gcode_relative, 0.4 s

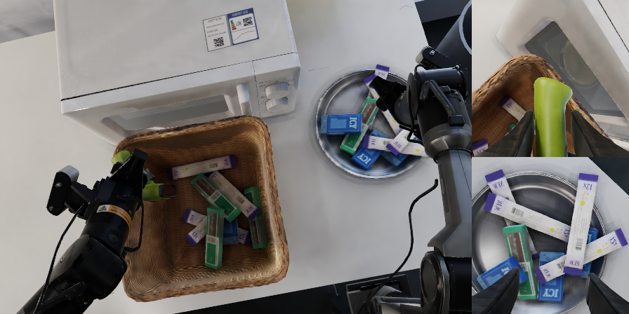R 349 -385 144, 13 -14 -98, -78 -62 -1, 59. L 309 116 256, 67 -3 -74, 57 -62 54, 31. Camera 158 -104 889, 22 6 -97, -16 -98 -10

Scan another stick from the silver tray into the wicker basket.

T1 G91 G1 X4.6 Y-10.0 Z-3.4 A-0.4 B0.9 C-0.9 S59.0
T2 G91 G1 X0.0 Y0.0 Z0.0 A0.0 B0.0 C0.0 S0.0
